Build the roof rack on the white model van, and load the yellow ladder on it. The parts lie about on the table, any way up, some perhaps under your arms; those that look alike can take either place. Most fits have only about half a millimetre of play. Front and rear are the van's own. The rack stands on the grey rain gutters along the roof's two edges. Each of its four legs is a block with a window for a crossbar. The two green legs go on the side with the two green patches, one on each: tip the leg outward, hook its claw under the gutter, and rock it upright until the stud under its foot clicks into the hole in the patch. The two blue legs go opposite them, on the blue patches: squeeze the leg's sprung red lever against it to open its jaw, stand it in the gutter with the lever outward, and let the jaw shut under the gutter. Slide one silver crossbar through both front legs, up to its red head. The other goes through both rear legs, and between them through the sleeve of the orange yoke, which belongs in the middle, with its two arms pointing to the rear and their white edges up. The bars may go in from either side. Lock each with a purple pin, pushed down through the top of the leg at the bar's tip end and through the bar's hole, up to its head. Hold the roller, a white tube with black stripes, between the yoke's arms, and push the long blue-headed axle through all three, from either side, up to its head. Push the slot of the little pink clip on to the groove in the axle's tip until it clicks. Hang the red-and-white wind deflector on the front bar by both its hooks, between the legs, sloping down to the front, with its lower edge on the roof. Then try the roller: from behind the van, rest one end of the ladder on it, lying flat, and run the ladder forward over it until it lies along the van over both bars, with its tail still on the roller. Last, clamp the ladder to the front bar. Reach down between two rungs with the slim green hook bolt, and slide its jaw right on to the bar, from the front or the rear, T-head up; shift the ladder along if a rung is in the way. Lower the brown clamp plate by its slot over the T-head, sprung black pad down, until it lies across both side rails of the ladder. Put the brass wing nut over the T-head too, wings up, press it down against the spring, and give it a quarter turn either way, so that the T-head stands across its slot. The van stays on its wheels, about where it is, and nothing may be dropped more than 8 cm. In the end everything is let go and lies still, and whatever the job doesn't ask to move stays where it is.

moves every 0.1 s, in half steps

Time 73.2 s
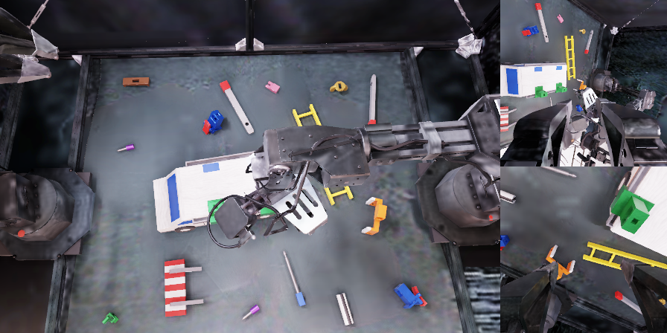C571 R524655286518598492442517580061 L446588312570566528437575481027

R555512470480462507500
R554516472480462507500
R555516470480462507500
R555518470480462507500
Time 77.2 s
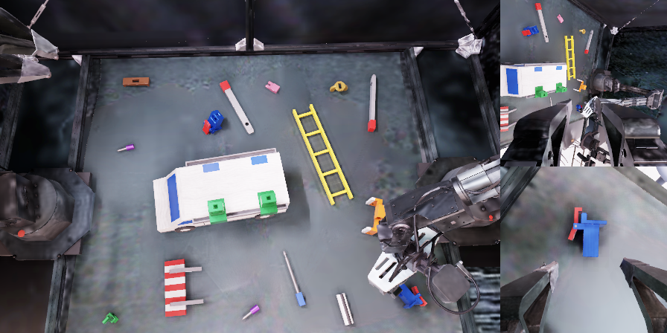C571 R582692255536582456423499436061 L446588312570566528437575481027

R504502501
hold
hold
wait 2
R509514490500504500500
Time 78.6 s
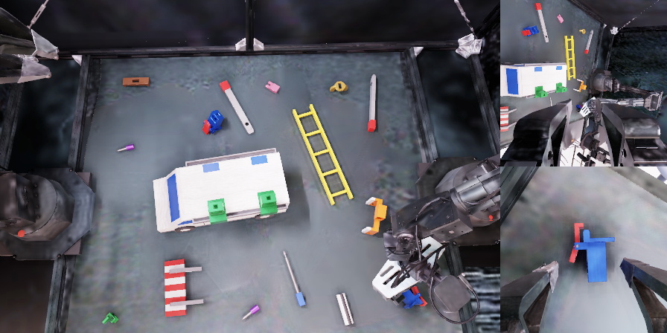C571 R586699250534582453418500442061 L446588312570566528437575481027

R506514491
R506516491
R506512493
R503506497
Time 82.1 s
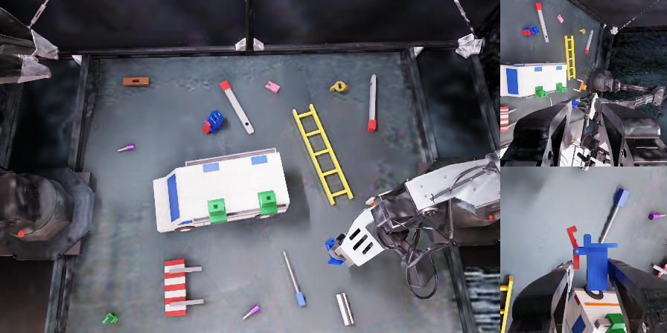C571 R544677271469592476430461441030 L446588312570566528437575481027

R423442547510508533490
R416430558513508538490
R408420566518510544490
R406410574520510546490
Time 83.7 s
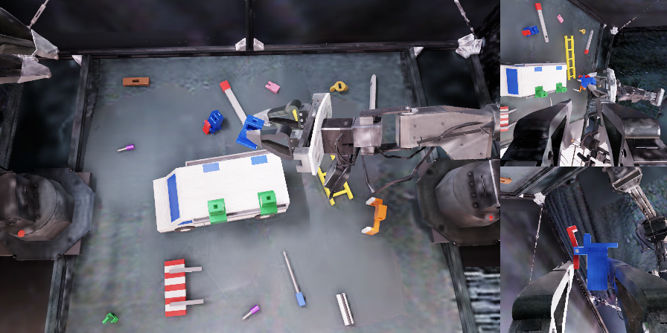C571 R502630313408537514471463412030 L446588312570566528437575481027

R475450543542482521490
R481474536540478514490
R488494530539476508490
R498530524536472495490
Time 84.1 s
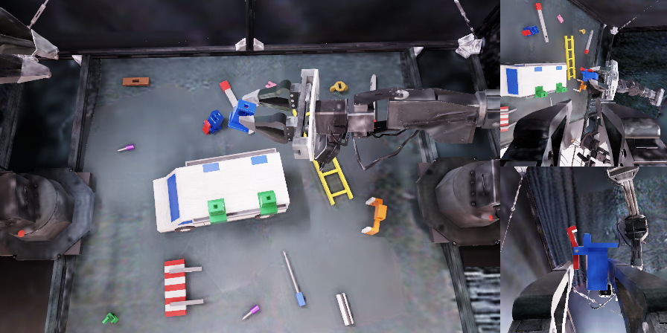C571 R499627318404528509486483402030 L446588312570566528437575481027

R506554518536470488490
R513572514531472483490
R517580508522474479490
R517570508517480482490
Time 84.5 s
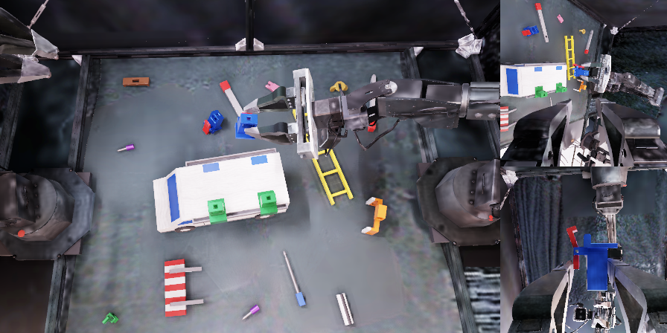C571 R501640319407537497502499400030 L446588312570566528437575481027

R520568509513482482490
R523572508509484482490
R523570508506486483490
R518552509505490487490
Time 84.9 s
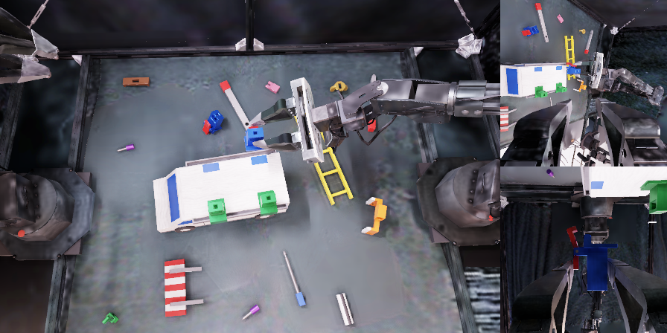C571 R504653319413548490513503401030 L446588312570566528437575481027

R512542509504496493490
R508536510503498497490
R504532509
R503526511499502498490
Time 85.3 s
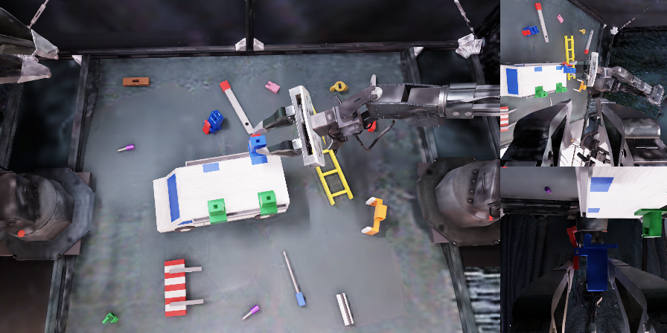C571 R506660318415551489515504401030 L446588312570566528437575481027

R503520511
R503516511
R503514513
R503514513500500500490
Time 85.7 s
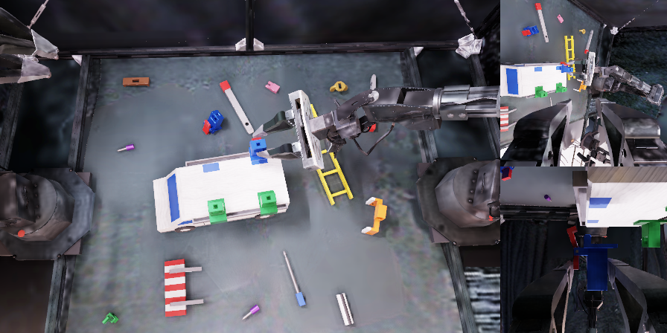C571 R506664318415552488516503401030 L446588312570566528437575481027

R503512511
R501510511
R501504511
R501498511
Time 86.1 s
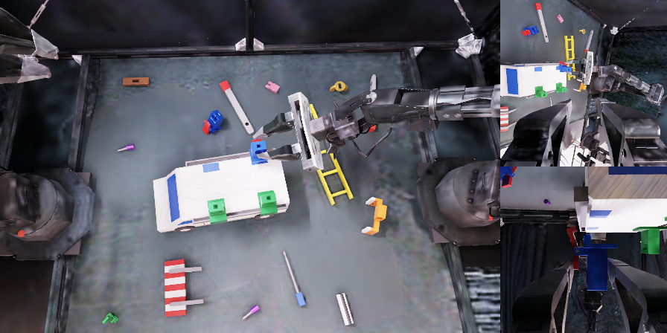C571 R506666318416553488516503401030 L446588312570566528437575481027

R502496509
R500494510
R500494510
R500496508
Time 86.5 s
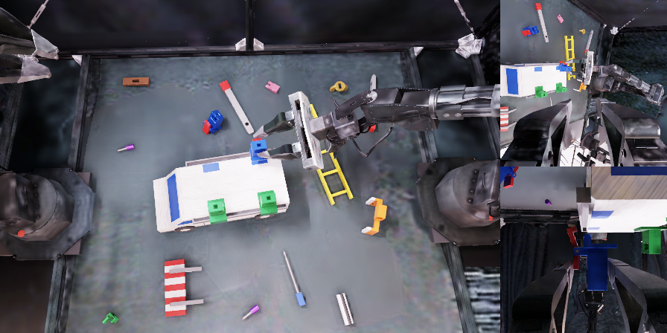C571 R507666319416552488516503401030 L446588312570566528437575481027

R501496506
R500496502
hold
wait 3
R500504500
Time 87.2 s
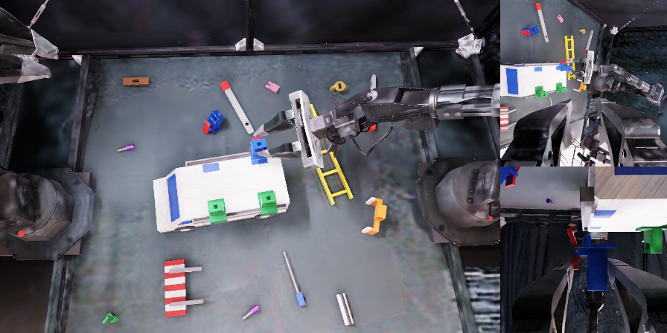C571 R507666320416552488515503401030 L446588312570566528437575481027

R500510500501498502490
R500516500
R502524500
R502524499498500500490
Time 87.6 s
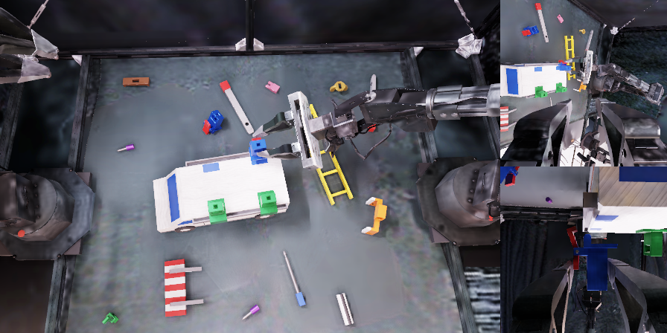C571 R506667320415551488517505401030 L446588312570566528437575481027

R502524499
R502522499
R503522497
R503522497
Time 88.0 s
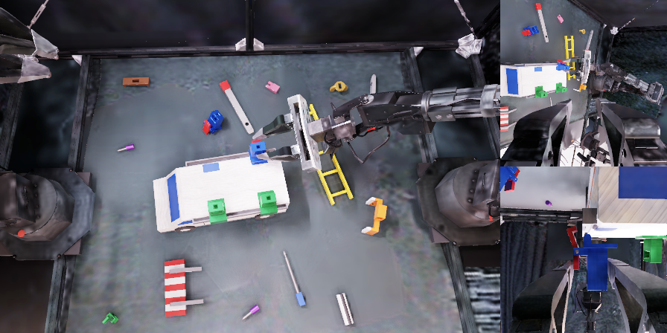C571 R506670320414550488517505401030 L446588312570566528437575481027

R503524497
R503524497
R503520495
R503518495
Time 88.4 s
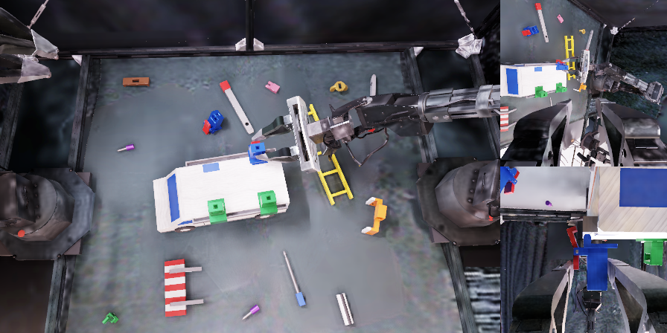C571 R506671320414549488516505401030 L446588312570566528437575481027

R500500500500500500490
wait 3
R503500497
R507500496500500498490
R507506496
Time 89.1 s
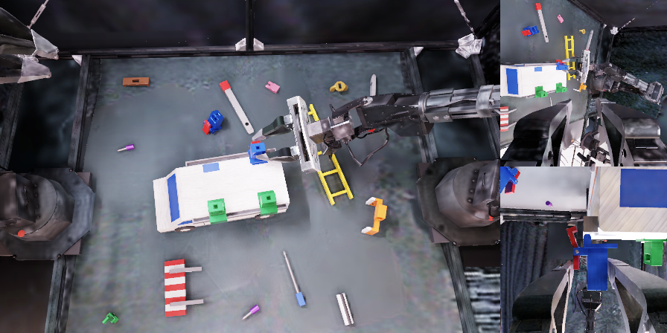C571 R506671320414549488516505401030 L446588312570566528437575481027

R505512495
R503516495
R503522495
R501518494
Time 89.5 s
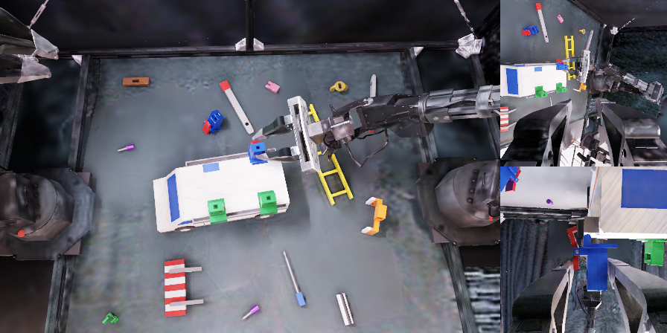C571 R506671320413548489516506401030 L446588312570566528437575481027

R503520495
R506518493
R506518493
R506520493499498494490
R506520493499498494490
R500500500500500500490
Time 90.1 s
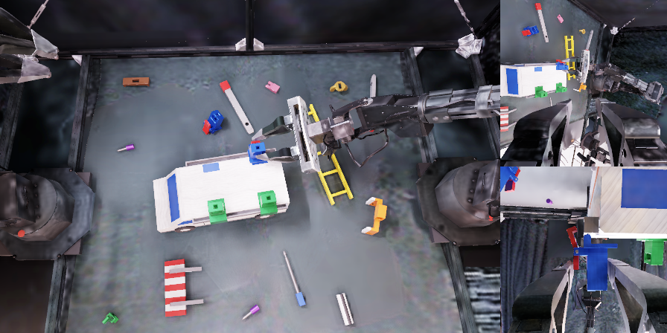C571 R506671320413548488516506401030 L446588312570566528437575481027

R500500500
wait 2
R500492498
R500480500
R503476497501500496490
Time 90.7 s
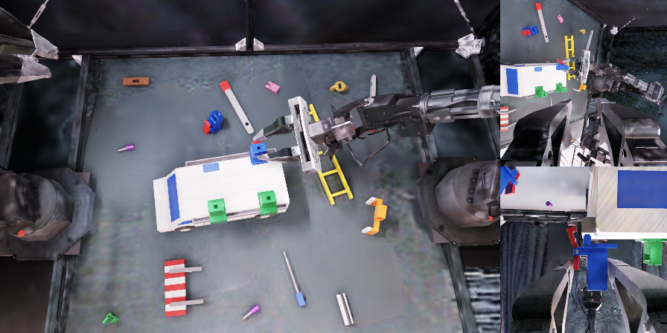C571 R507671320414550488516504401030 L446588312570566528437575481027

R500470498501498494490
R498470500
R492472500
R492474500
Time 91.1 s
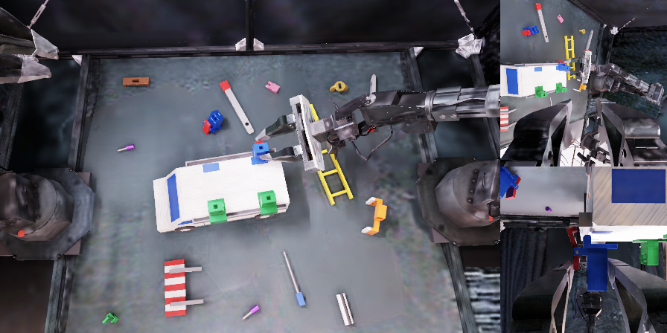C571 R508670319416554488517504401030 L446588312570566528437575481027

R490476500
R489476501501500506490
R489474501501500506490
R494482501
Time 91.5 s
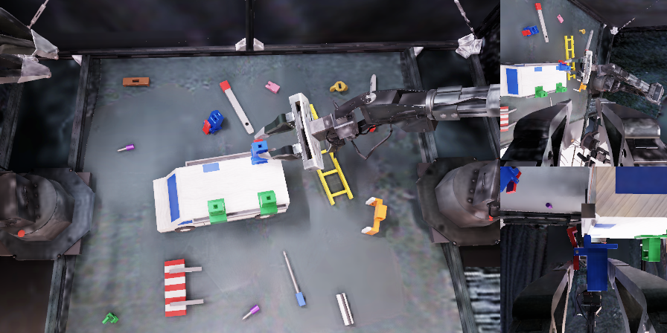C571 R507668320416552488517504401030 L446588312570566528437575481027

R496488499
R498494500
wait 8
R500502500
R498508500498500501490
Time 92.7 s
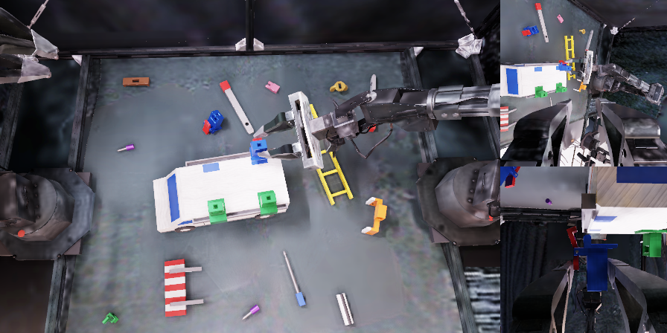C571 R506667320415551488517504401030 L446588312570566528437575481027

R498508500
R500510498
R502512500
R502514500
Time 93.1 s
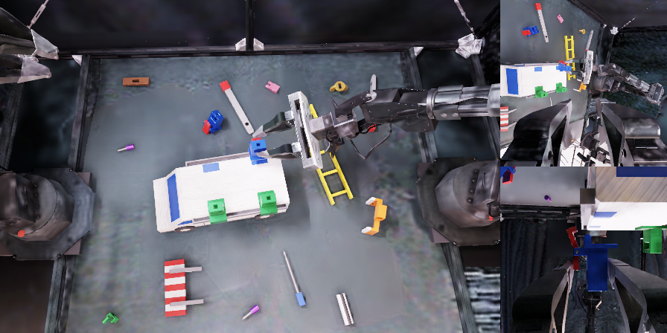C571 R506666319414550487517504401030 L446588312570566528437575481027

R502514500
R502514500
R502510500
R502508500
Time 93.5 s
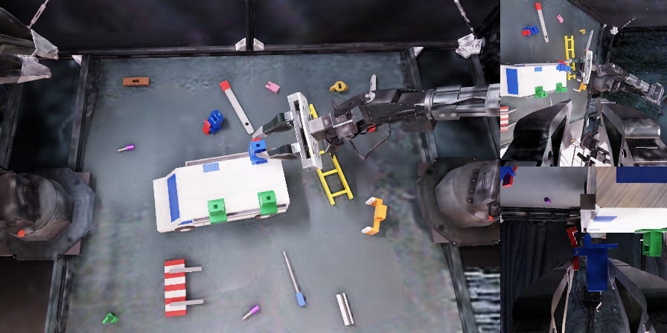C571 R506667319415550487517504401030 L446588312570566528437575481027

R502506499
R502502499
R502504500
R504506501
R504504499
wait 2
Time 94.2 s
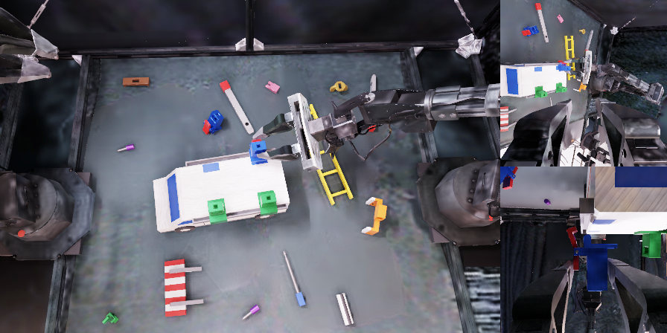C571 R506668319415551487517503401030 L446588312570566528437575481027

hold
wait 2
R500506502
R500510502
R499516504
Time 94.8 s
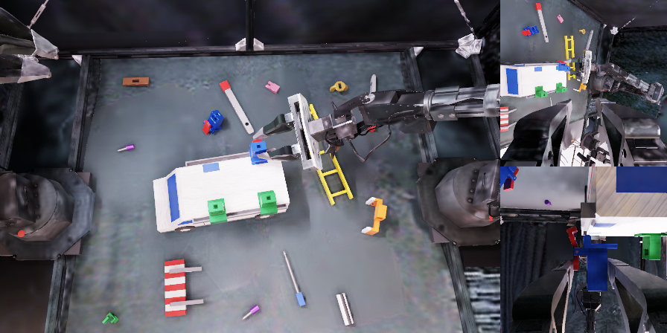C571 R506669319415551487517504402030 L446588312570566528437575481027

R500512500
R500512498
R500512498
R500516498
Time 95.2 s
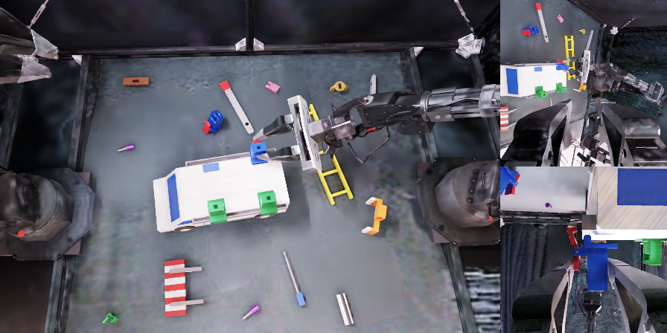C571 R506671320415551488517504401030 L446588312570566528437575481027

R500518498
R501520496
R500500500500500500490
R500500500
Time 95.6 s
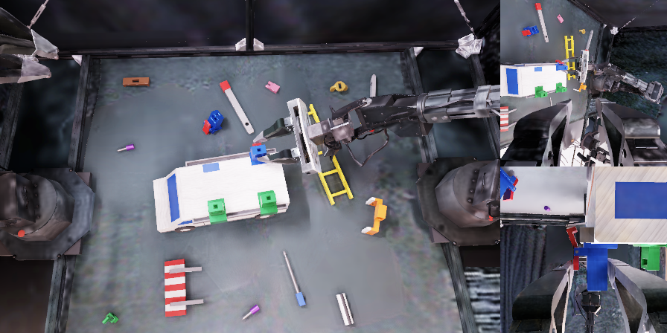C571 R507673319415551487517504402030 L446588312570566528437575481027

R498496500
R499494498
R498494500
R498494500
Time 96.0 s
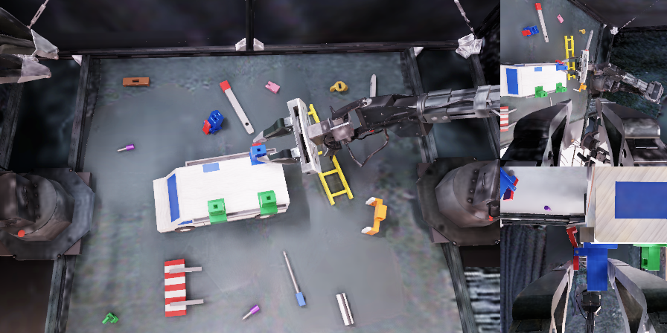C571 R507673319415551487517504402030 L446588312570566528437575481027

R499496498500500500524
R498496500500500502524
R500496500500500502520
R499496498
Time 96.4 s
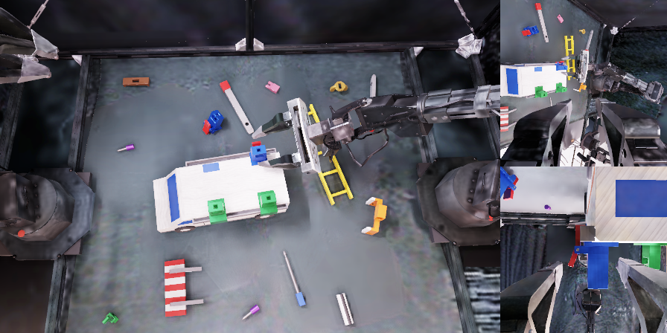C571 R506672319414550487517504401053 L446588312570566528437575481027

hold
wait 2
R506496499
R514490503
R524486504
